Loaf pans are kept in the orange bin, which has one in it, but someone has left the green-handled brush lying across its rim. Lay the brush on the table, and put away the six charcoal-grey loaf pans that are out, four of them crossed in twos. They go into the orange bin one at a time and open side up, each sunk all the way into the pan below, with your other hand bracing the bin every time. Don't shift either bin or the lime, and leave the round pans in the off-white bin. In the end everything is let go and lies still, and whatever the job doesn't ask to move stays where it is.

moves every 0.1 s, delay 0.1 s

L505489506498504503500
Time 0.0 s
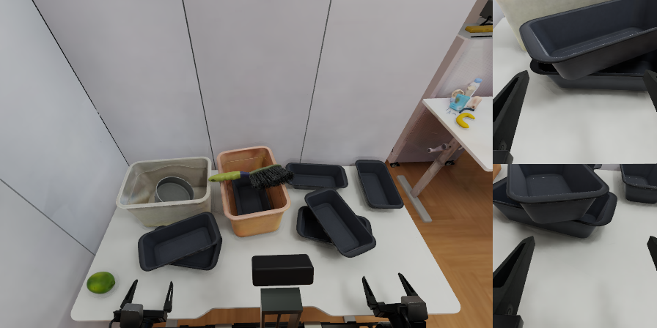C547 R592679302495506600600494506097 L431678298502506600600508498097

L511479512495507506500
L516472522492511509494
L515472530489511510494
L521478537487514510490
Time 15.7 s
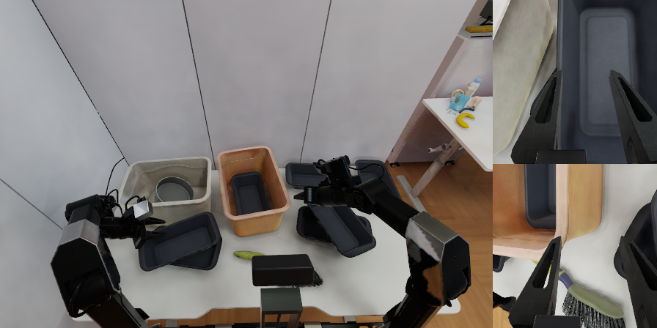C547 R540660356451575544587547517050 L430670337568565533542503409041

R491498509496499501500 L483504506497497499500
R492498506497499501500 L486503505498498499500
R494499505 L489502504
R495500504498500501500 L491502503498499499500
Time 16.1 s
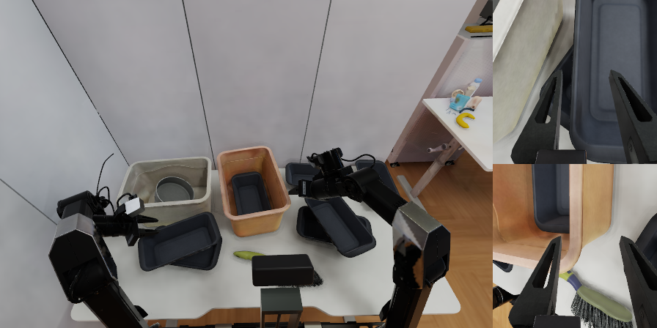C547 R537659359450576541586548516050 L424671338568565534544500410041

R495499503 L492501503
R495499503498499501500 L492501503498499500500
R494500503 L492501503
R495500503498499501500 L493501502499499500500
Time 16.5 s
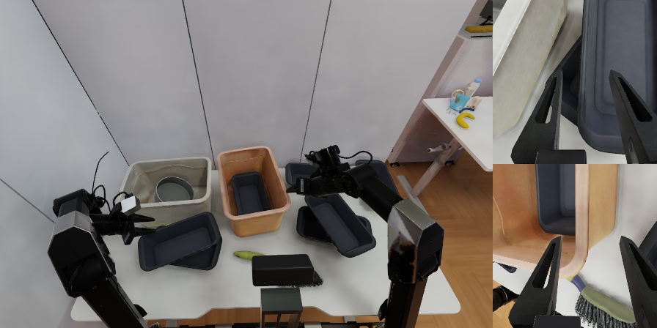C547 R536658361449576540586549516050 L422671339568565533545498411041

R497501501 L496501501
hold
hold
hold
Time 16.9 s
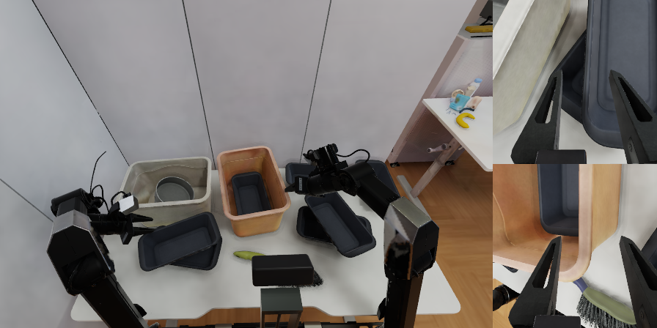C547 R535659361448577538585550516050 L421671339568565534546497411041

R497503501 L503505500497500500500
R495507503 L506510501494500500500
R493510505500500500488 L508514501492501499492
R492512505500500500488 L509514501492501499492
R493511504500500500494 L508514501492501499495
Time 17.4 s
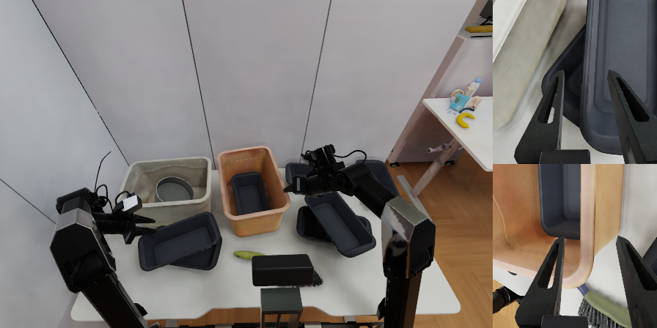C547 R533661362448576538585551516039 L422675340568567528547489412034

R495509503 L508511500494501499500
R496506503 L506509500495501499500
R496506503 L505508500496501499500
R496506503 L505508501496501499500
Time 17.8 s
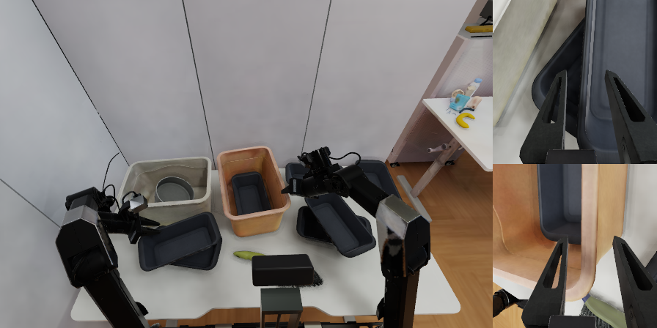C547 R531663364447576538585551516039 L424678340569568523546482413034

R496506503 L505508501496501499500
R496506503 L505508500496501500500
R498504502500500499461 L504505500497500500466
R499502501500500499461 L503502500499500500466
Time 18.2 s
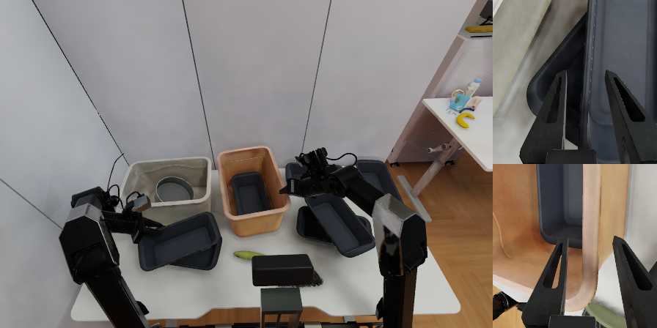C547 R530665364448576538585551516023 L426681340570569520546478414018

R500501500500500499477 L501501500500501500482
R500502500500500499489 L500501500500501500491
R501502500500500499489 L500501500500501501492
R501502500500500499489 L500502501500501501492
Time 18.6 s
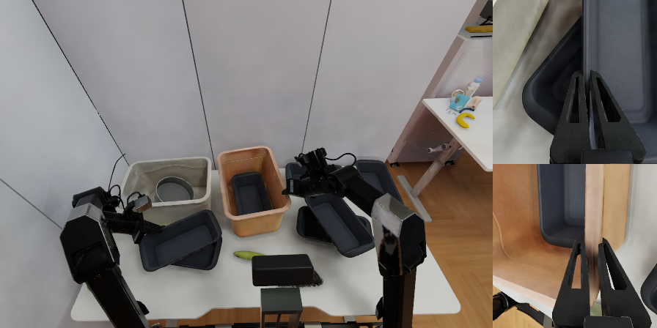C547 R530665364447576538585551516012 L426681340571568519546477414009

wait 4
L502492494500499501492
L504483489501497501492
L507468480502495501492
L511456473503493500492
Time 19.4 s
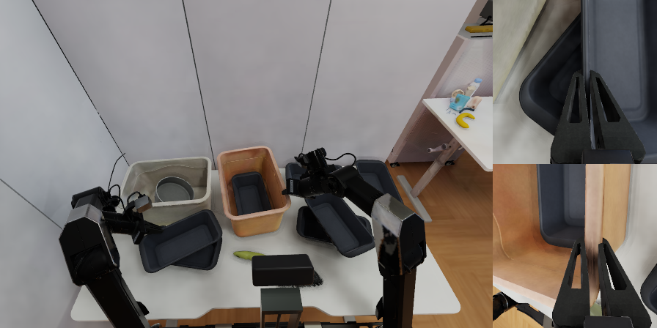C547 R530665364448576538585550516012 L427678337568570520548478415007

L515447470504490500493
L518442471506487500493
L520438480507485501493
L521436488508483502493
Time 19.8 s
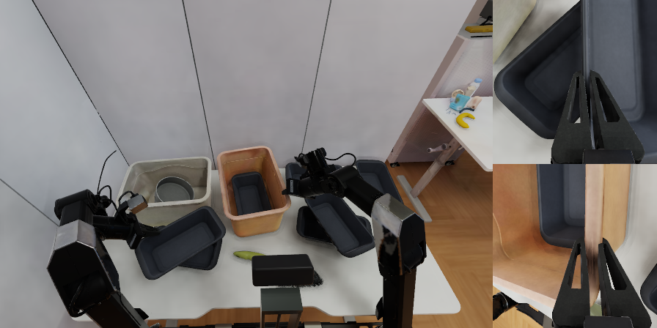C547 R530665364448576538585550516012 L432660329563571532563477426007

L525441501508484502493
L528448508506486502493
L531460514505490501493
L532472516504492500493
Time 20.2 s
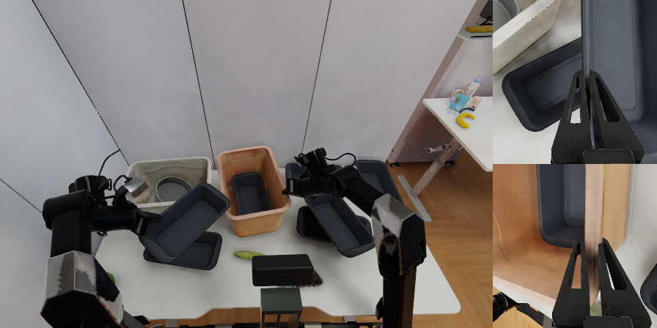C547 R530665364448576538585550516012 L441642335549572549582482446007

L528481512503495500493
L530486512502496500493
L532489516501493499493
L535490518501494499493
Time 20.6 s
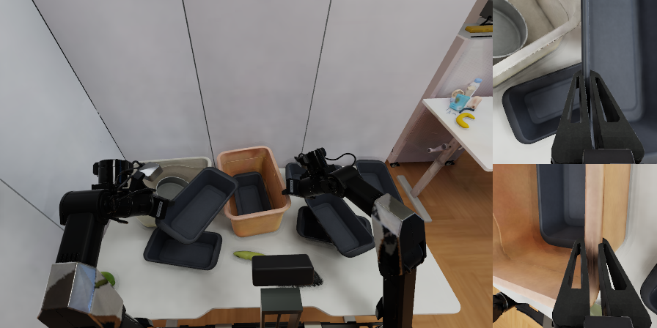C547 R530665364448576538585550516012 L450638342540573556589485457007

L536494518501493499493
L536497519501493499493
L537499518501494499493
L536502519501493499493
